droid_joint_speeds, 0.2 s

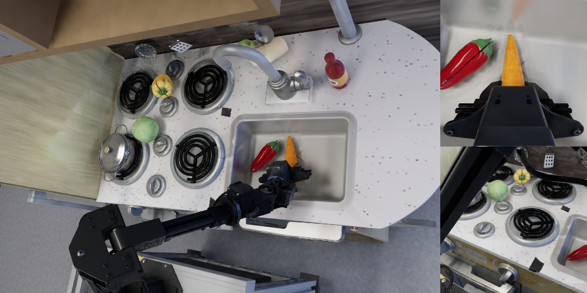R joints -48 40 18 61 28 -111, 305 -231 26, 50 7 -86, 18 -98 2, 26. Camera 180 -492 765, 19 50 -85, 17 -86 -47

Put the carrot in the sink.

[-0.02, 0.00, 0.00, 0.01, 0.00, -0.03, 0.69]
